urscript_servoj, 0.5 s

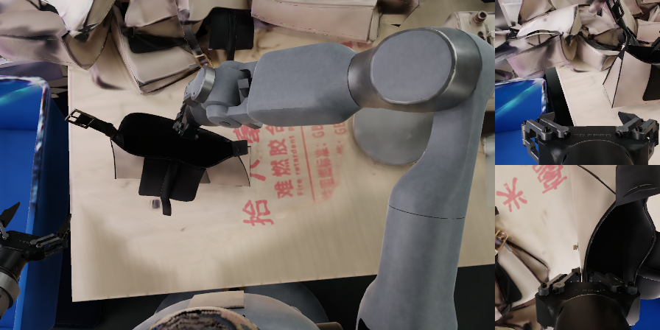R joints -135 -81 72 100 -71 21 1, 448 73 134, 14 40 -91, -95 31 0, 8. L joints 129 -71 -73 -136 -27 30 32, 295 331 162, 76 -24 -60, -30 -95 1, 102. Camera 83 -38 1264, 23 -2 -97, -9 -100 0
servoj([-2.3517, -1.4084, 1.2571, 1.7372, -1.2366, 0.3653, 0.0096]) # right
rq_move(234) # right
servoj([2.2591, -1.2318, -1.2724, -2.3698, -0.4682, 0.5295, 0.5552]) # left
rq_move(0) # left

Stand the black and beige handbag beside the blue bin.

servoj([-2.4610, -1.4355, 1.3601, 1.6355, -1.2542, 0.4455, -0.0291]) # right
rq_move(255) # right
